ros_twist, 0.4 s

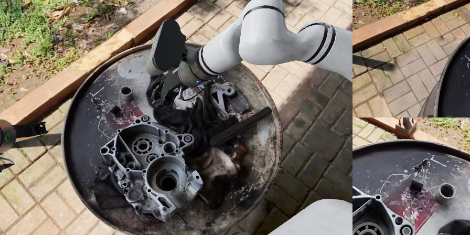R 468 -28 111, 38 36 -85, 79 -60 10, 38. L 483 261 134, 45 -7 -89, -14 -99 1, 19. Camera 142 83 644, 42 -20 -89, -43 -90 0

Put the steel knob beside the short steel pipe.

right_twist: {linear: {x: 0.018, y: 0.115, z: 0.000}, angular: {x: 0.03, y: -0.02, z: -0.08}}
right_gripper: {position: 0.027}
left_twist: {linear: {x: 0.000, y: 0.000, z: 0.000}, angular: {x: 0.00, y: 0.00, z: 0.00}}
left_gripper: {position: 0.020}
